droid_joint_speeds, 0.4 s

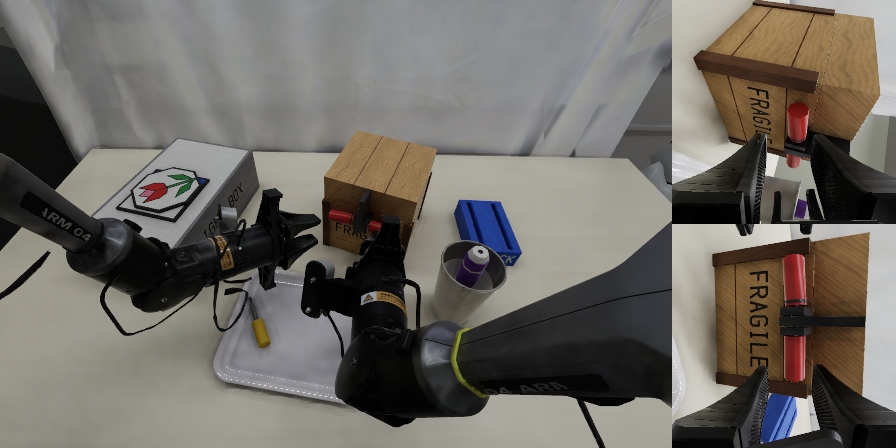R joints 64 110 -41 81 -64 -114, 319 -83 121, 93 -9 -35, 34 -12 93, 30. L joints -25 117 -39 30 -62 -106, 361 21 111, 58 -77 -26, 26 -13 96, 31. Camera 20 -22 492, 68 0 -73, 2 -100 1

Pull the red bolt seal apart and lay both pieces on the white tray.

[0.00, -0.01, 0.00, 0.00, 0.00, 0.00, 0.70, 0.00, -0.02, 0.00, 0.00, 0.03, 0.00, 0.69]
